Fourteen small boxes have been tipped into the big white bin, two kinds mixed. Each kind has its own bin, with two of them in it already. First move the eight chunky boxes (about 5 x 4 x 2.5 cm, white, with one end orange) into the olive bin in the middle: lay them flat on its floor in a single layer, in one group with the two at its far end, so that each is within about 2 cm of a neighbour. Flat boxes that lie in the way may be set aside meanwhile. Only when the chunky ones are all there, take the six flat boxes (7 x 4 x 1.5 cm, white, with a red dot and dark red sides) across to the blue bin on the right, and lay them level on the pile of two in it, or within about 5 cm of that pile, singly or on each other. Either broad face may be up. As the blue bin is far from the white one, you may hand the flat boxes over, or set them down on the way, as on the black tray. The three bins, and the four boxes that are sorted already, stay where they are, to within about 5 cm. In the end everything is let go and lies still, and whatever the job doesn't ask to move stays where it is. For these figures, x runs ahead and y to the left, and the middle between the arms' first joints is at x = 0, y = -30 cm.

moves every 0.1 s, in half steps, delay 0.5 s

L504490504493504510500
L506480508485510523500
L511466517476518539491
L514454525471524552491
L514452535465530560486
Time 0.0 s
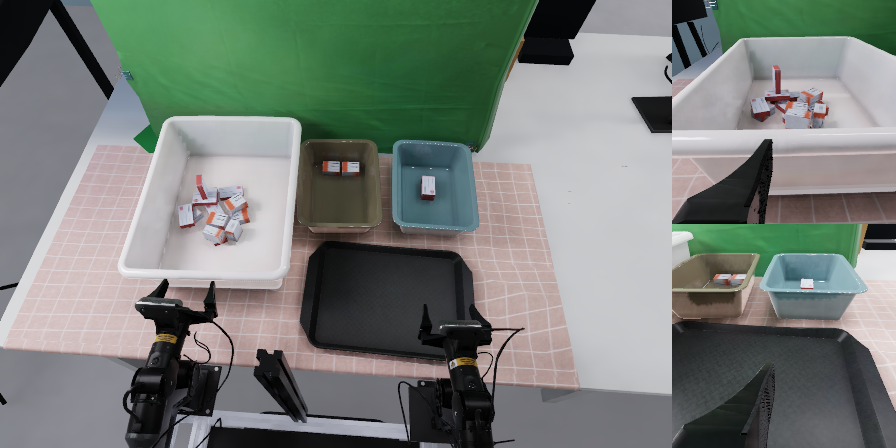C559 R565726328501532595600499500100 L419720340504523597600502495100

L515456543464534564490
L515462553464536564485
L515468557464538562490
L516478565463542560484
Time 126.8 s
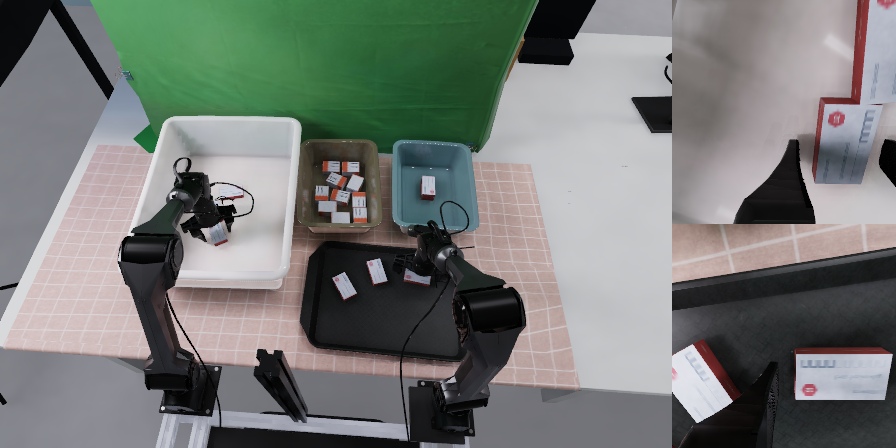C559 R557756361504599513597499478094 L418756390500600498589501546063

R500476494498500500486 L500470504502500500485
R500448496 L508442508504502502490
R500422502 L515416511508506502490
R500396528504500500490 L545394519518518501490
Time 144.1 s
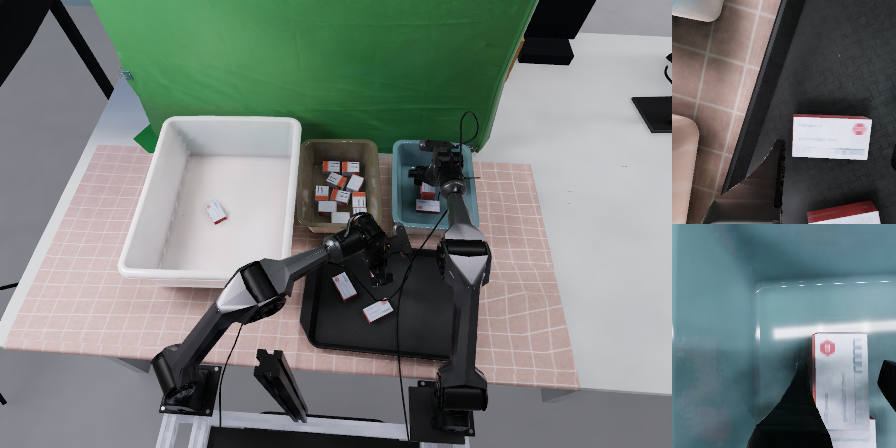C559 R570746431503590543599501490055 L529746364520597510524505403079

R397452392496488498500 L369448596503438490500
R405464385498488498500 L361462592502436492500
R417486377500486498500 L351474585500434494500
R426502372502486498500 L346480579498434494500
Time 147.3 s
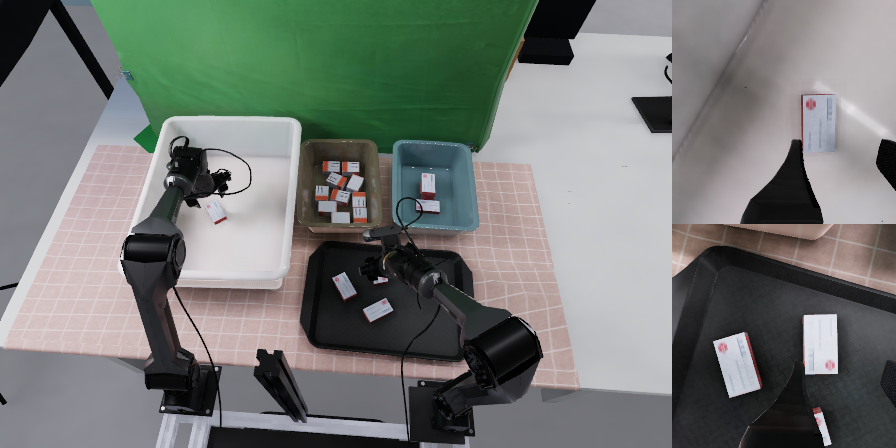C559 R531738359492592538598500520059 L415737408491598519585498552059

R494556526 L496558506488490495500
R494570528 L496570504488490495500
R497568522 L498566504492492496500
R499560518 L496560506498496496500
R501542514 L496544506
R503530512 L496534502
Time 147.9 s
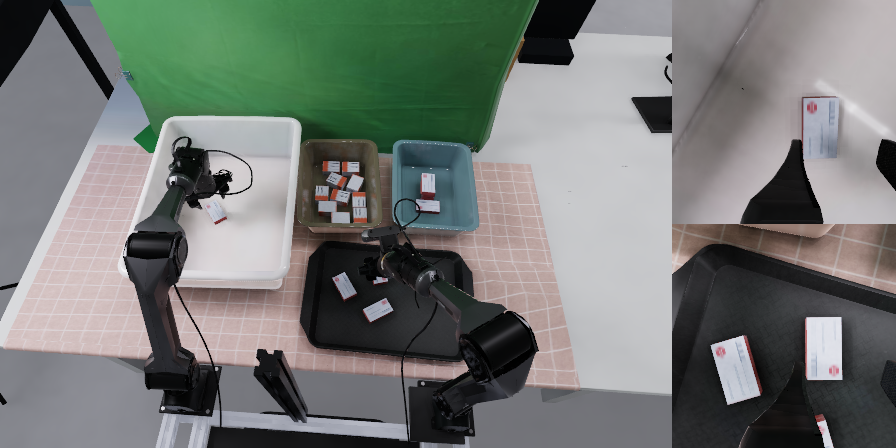C559 R531742360492593537598500521059 L415742409491598516585499553059

R502516508502500502462 L498520500500498498461
R504508506500500502462 L498510500500498498461
R504502504500500500476 L498504498500498498476
R504502502500502500485 L498504498498498498484
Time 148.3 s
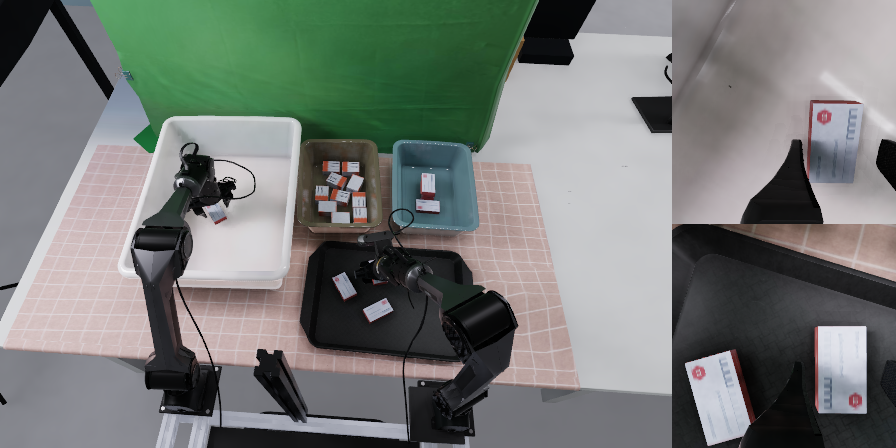C559 R529754363492593537598499522059 L415754409491599511583501555059

R504486500500502500485 L500488498498498498484
R504468500500502500485 L500472496500498498485
R506438500 L506446498500502498490
R504406504 L512420501504504498490
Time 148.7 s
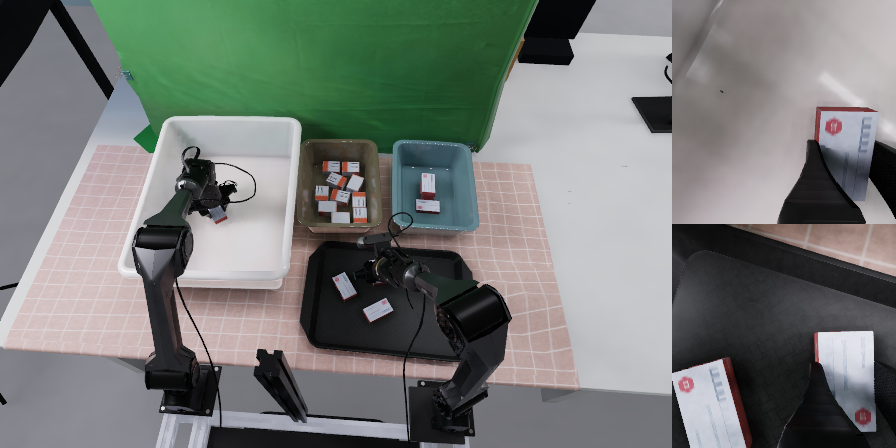C559 R529756364492592538598500522036 L415756409492599511583501555036

R506380526502504502490 L545396511512522499490
R509368546504508502490 L575386516518536499490
R523378587504514502490 L609382514524552501490
R535396616504518502490 L625378509526560500490
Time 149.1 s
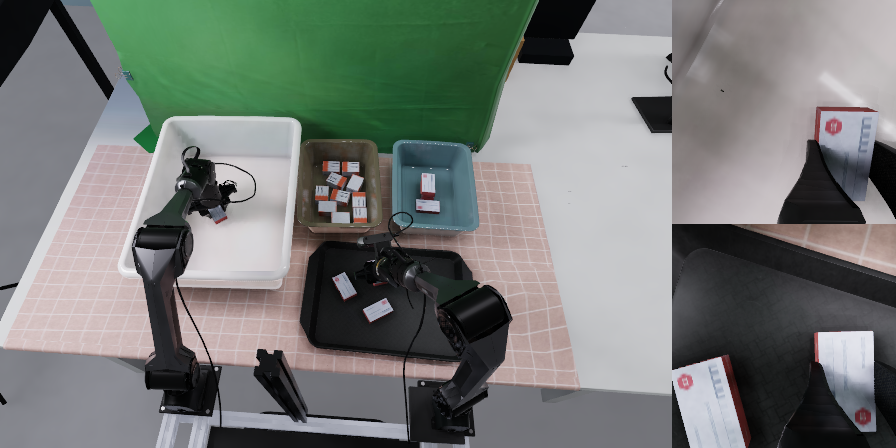C559 R530755363492593537598499522036 L415755409492599510583501555036

R552420635504520500490 L630378500528562500490
R564444638502522500490 L632378494530562500490
R580456634502522500490 L637386482528562500490
R592462631502520500490 L641394476528564500490
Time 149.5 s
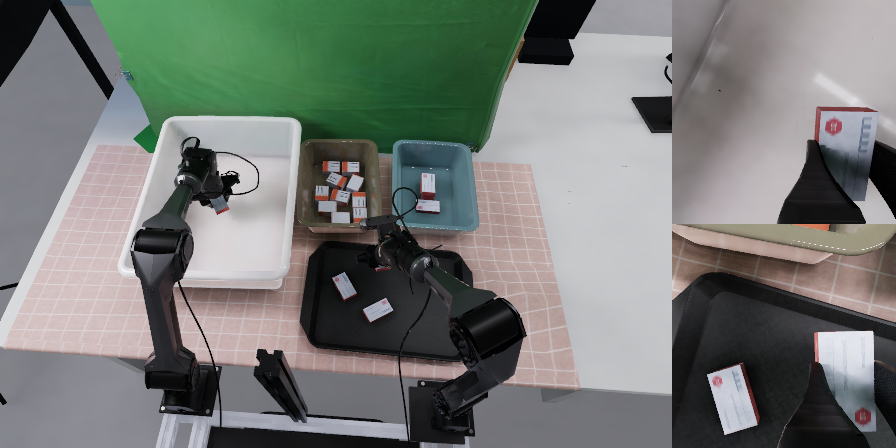C559 R530738369493592538598499519036 L421742411493598516589499546036

R607468620502520500490 L646408467526564498490
R617472611502518502490 L652416461524564497490
R620480591504516502490 L654432453520562497490
R619486577504514502490 L655444447518560495490
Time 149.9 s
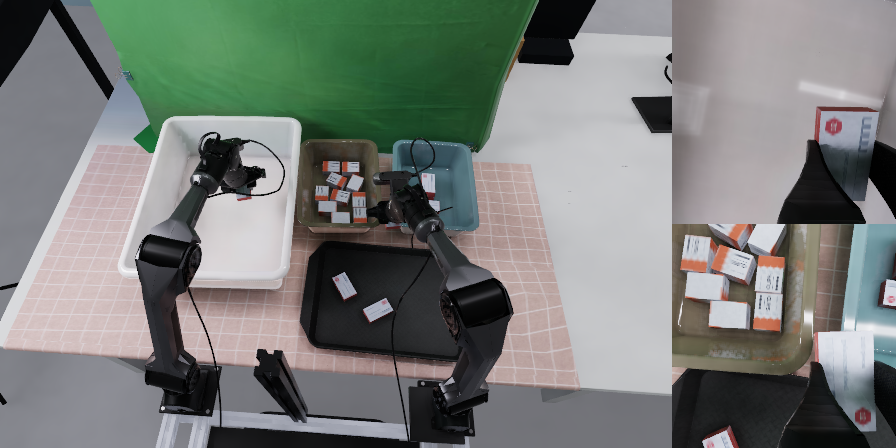C559 R539726393498591542600499507036 L442726411500595531599496513036

R579506549502508502490 L653464437514558497490
R544524529 L652478431510558497490
R513518511 L646500425506560502490
R498502508 L642520420502560504490
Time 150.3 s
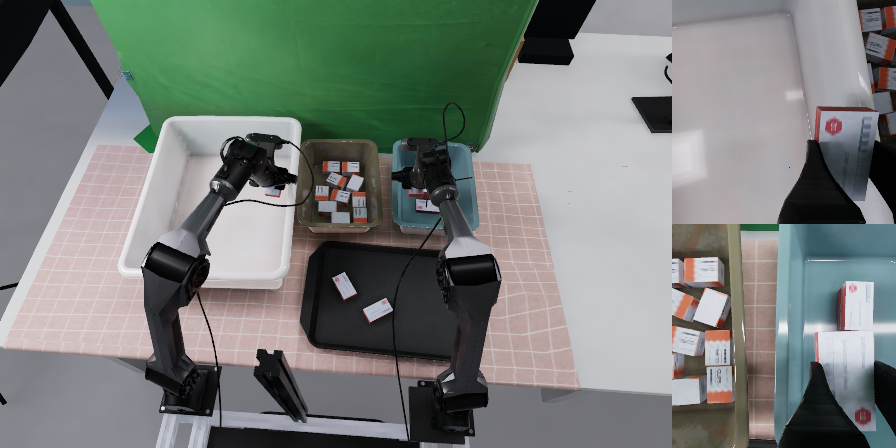C559 R557723414504590544600498494036 L466715405512592538597497477036

R494486506506498502490 L631542414498558508490
R494484504506498502490 L623554411495556510490
R494484504 L613562405493556512490
R494482502 L604566400493556512490
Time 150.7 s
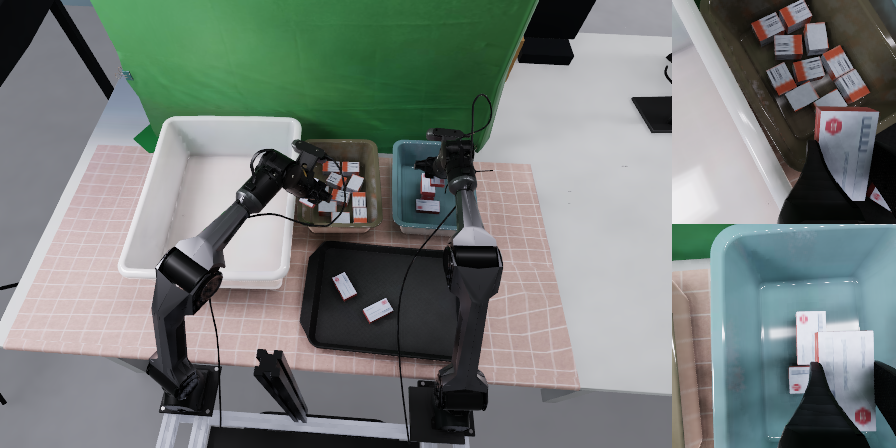C559 R571727422507590543599498488036 L491712395525590537584499447036

R496482502 L588564403493552512490
R496484502 L579560407493548512490
R498486502 L552552437493532510490
R498490502 L530546464494520508490
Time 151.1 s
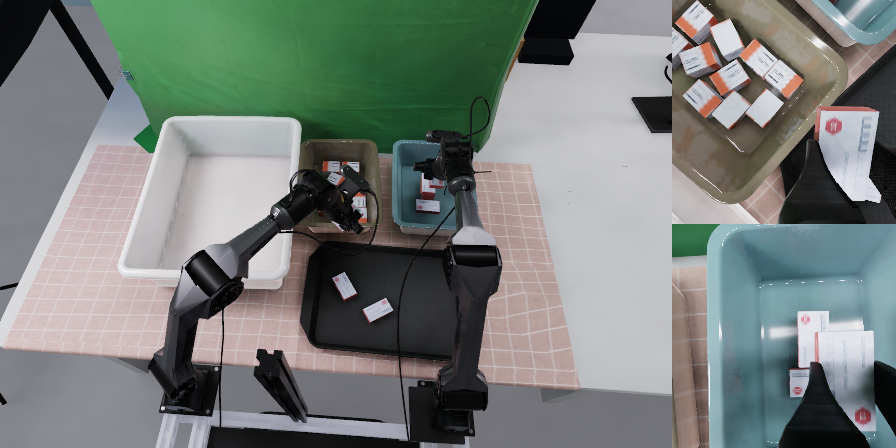C559 R571728423506590543599499489036 L512721381530592526563501422036

R500494500 L513524487496508504490
L506504496
L504490500
L504484500
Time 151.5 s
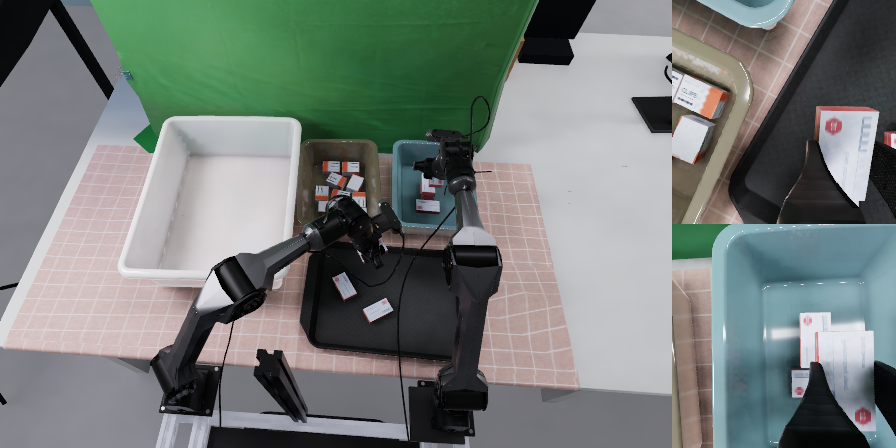C559 R570727423505589544599499489036 L527735364526596512537502407036

L504484500
L502486498
L502490498
L502492498
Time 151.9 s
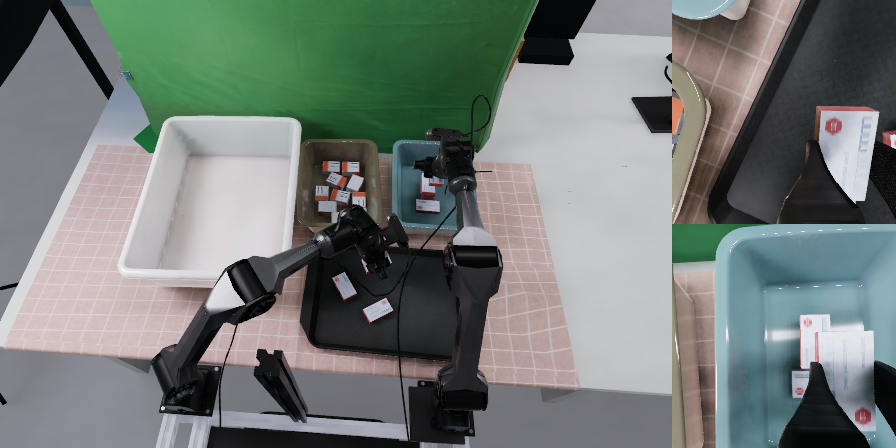C559 R570726423505589545599500489036 L528740363524597510534501406036

L500492500
L500496500
hold
hold
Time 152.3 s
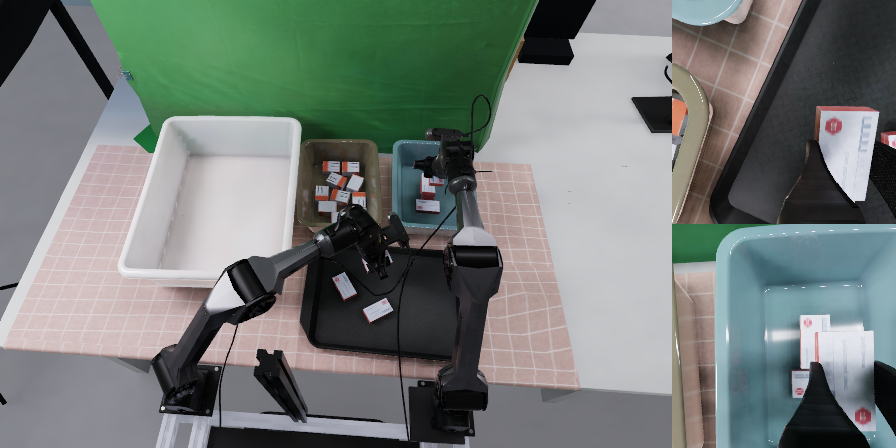C559 R570726423505589545599500489036 L528739363524597510534501406036

R501508510 L502514502500502502490
R501514518496500502490 L502534502498502504490
R502528530494500502490 L504558502496504508490
R504548532488502503490 L508578504495504512490
R508570526484502503490 L508578504496504508490
R509584516482502503490 L508570504496502506490
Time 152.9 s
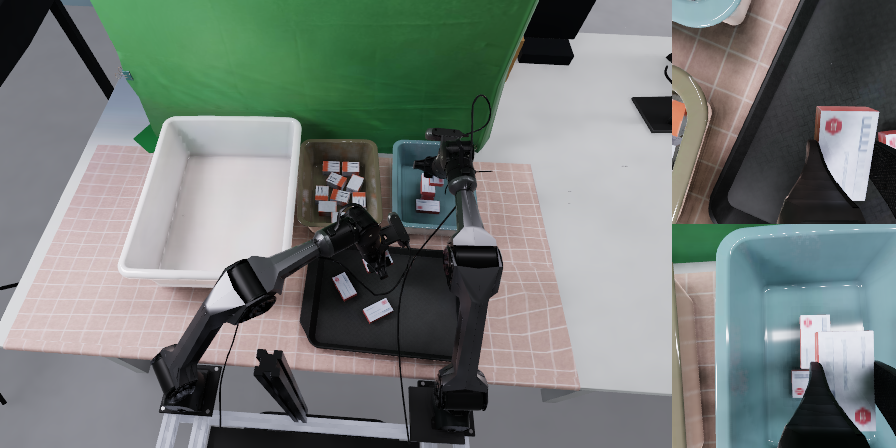C559 R570726424505589545599500489036 L529739363525597509533501406036

R508582508486502503490 L506552502
R508574506490502501490 L506544502
R508556506 L506530502502500500520
R506546506 L504524500500500500520
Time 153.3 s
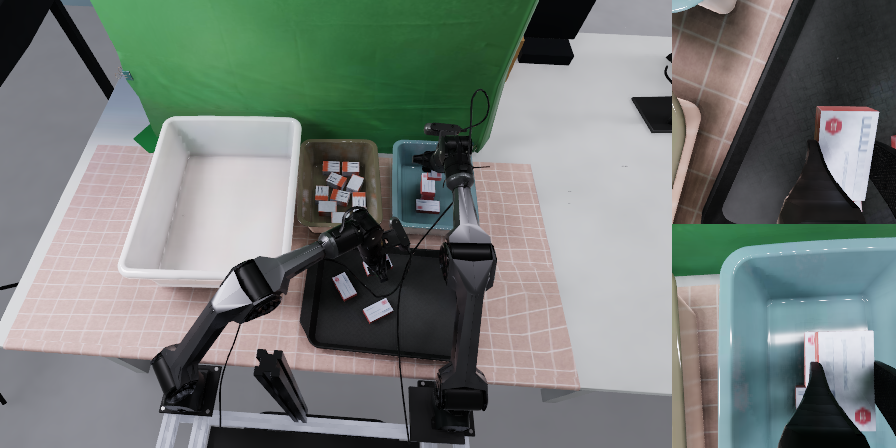C559 R570728429504589546599501490036 L529746363521598507532500405036

R506536502496502500521 L500520498500500500513
R506528500496502500521 L498520496
R506524498496502500514 L496504496
R506522498 L496484496
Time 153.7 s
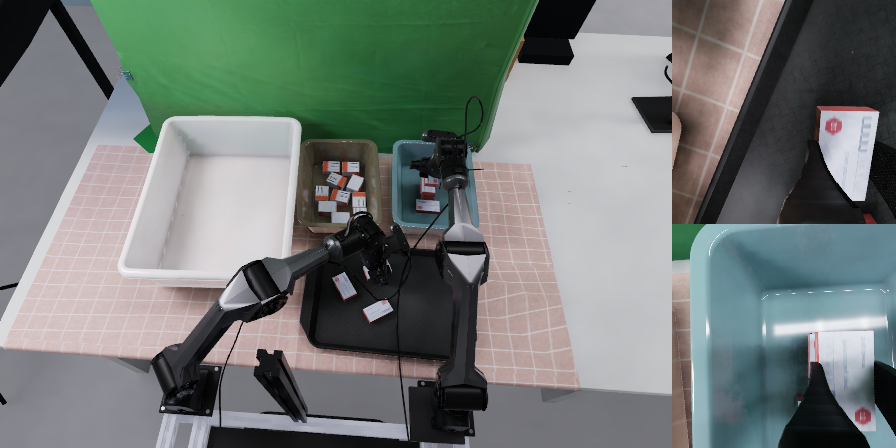C559 R570739431503591541599501489036 L530753363519598506531499405039

R506508494 L488456503502498498500
R505492490 L481430509504494494500
R493466482498500500500 L452414531505482490500
R481446475500498500500 L425414548507472490500
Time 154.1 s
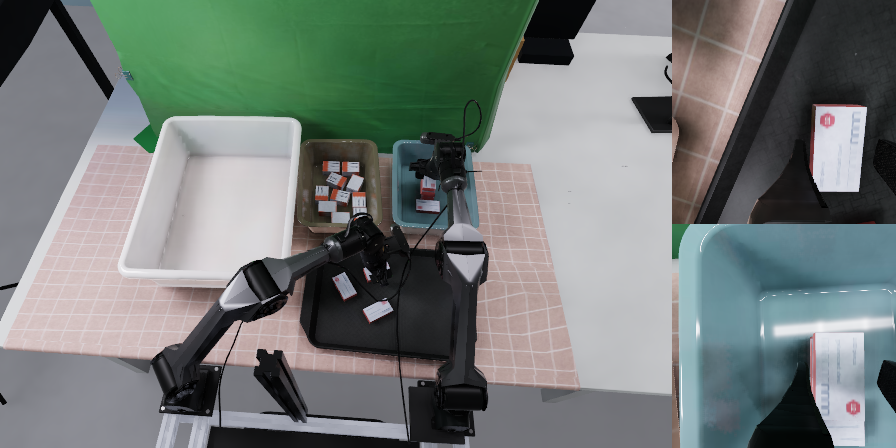C559 R570741432503591541599501489054 L530754363520598506531500405054

R440438461502492500500 L397416562507462490500
R403438450500486500500 L386414567509458487500
R370448438498480498505 L377412559509458487500
R360454428498480498505 L375410553511458487500
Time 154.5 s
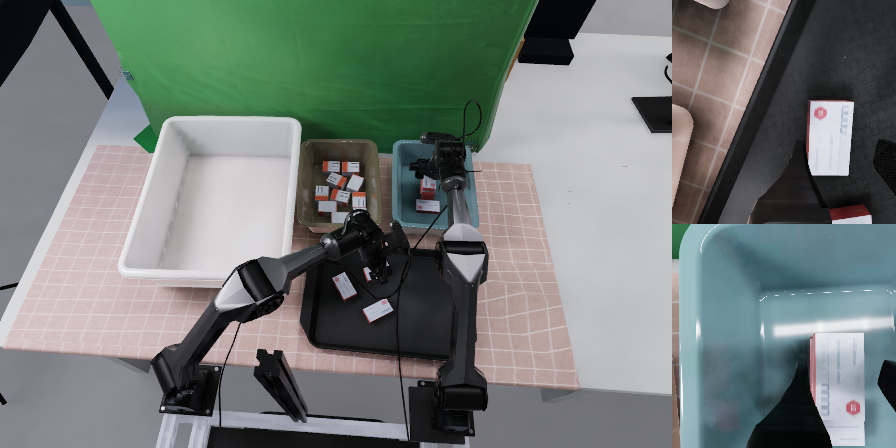C559 R570740432503591541599501489055 L528745364523597508533501406054

R365464414498480498500 L370410542511458489500
R372472403500480498500 L368412534511458489500
R384488393500478498500 L359426520511458489500
R391500386500478498500 L350438511513454489500
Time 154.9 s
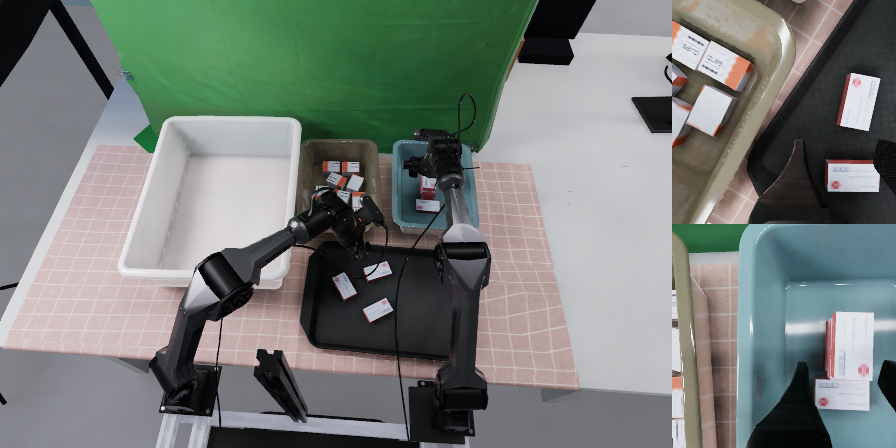C559 R560731426500591541600502495056 L513732372526595516550501413054

R405514375500476498500 L354462501513454489500
R414520367500476498500 L359480492513456489500
R430524360500476498500 L385494489512464491500
R437524355502474498500 L409502489510470493500
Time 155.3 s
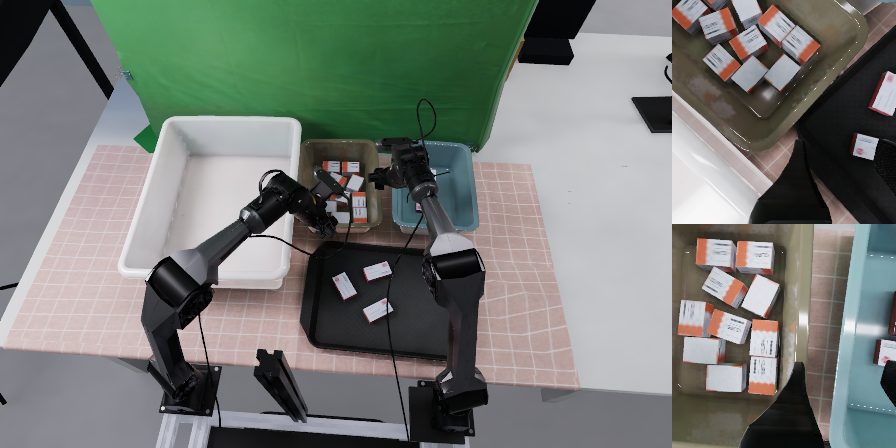C559 R536725411495592539600502509059 L491716379528592528569501427054

R453524350502474498500 L448504495508482496500
R465526346502474498500 L476504499504490498500
R479528355500474498500 L490502503
R490532366500476500500 L494502504
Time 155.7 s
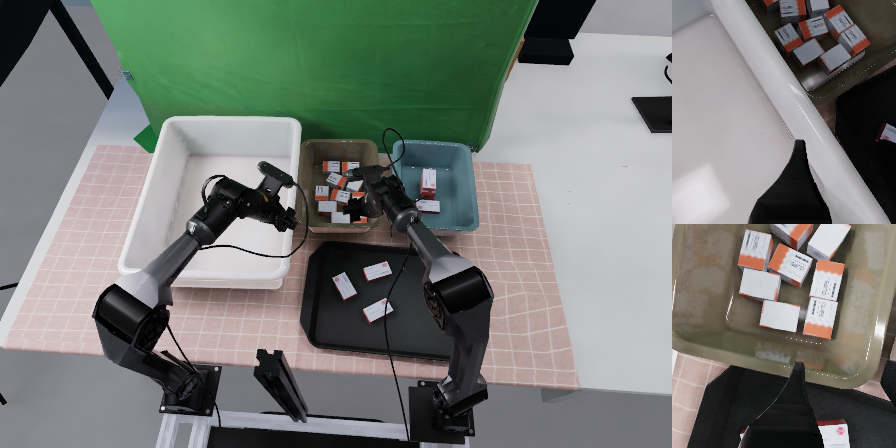C559 R520727389489592537597502523059 L468708378525588540584500446054

R495540418500484500500 L496502504
R496548462502492500500 L496502502
R498534492 L498504502
R500520500
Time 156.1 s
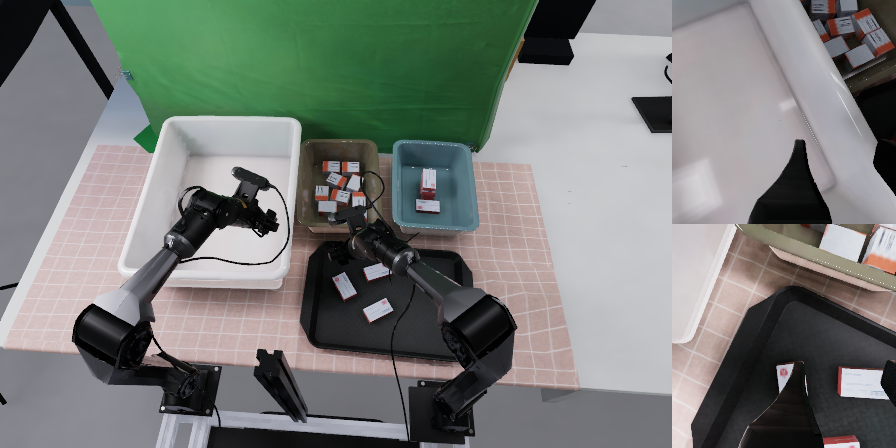C559 R511731363484592535592502538059 L459708377524586545589499455054

R502514500
R504512500
R504512498
R504512498
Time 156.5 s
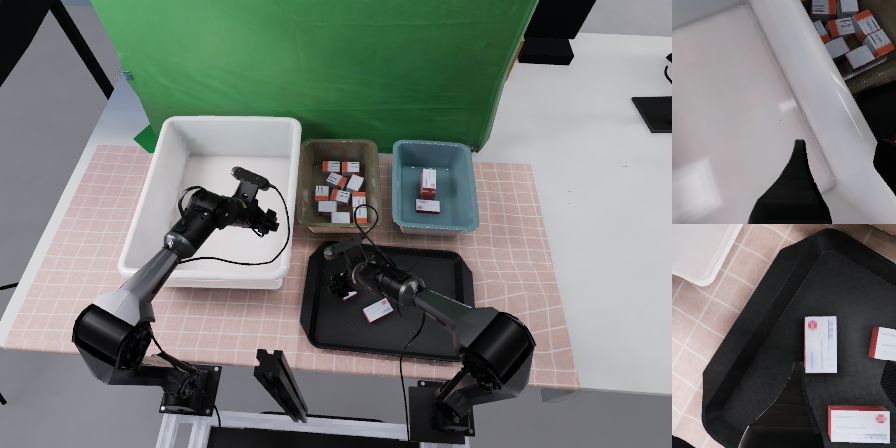C559 R510737349480592534589503546059 L459708377523586546590499456054

R504512498
R502508498
R502504500
hold
